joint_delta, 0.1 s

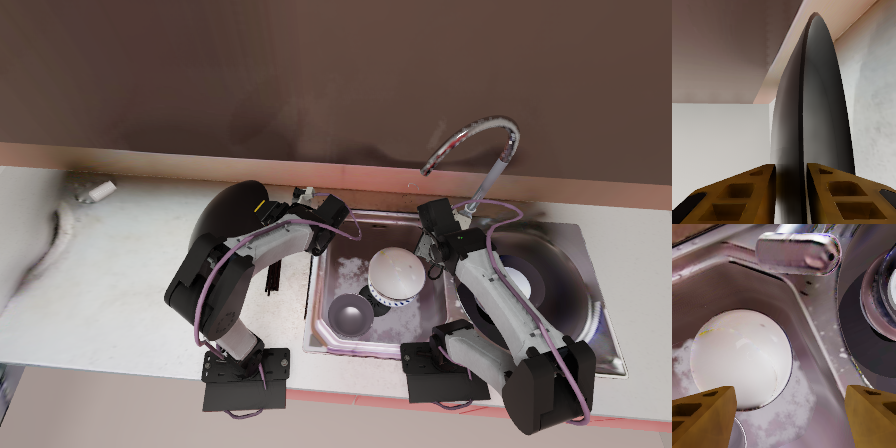R joints 14 57 42 -54 20 39, 219 -234 331, 42 -24 -87, -49 -87 0, 56. L joints -38 90 55 -46 -76 1, 314 189 387, 63 74 -24, -3 -28 -96, 15. Camera -163 36 1095, 52 -3 -85, -4 -100 1

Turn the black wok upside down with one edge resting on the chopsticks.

R500500500500500500501 L472579507482571348498
